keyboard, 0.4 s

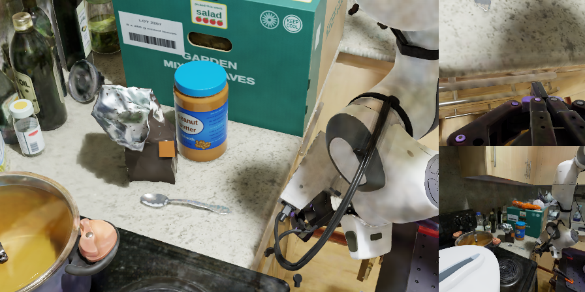R 131 734 644, -43 74 52, 52 -26 81, 1. Camera 740, 0 67 75, 100 0 0

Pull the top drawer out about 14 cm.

> x1
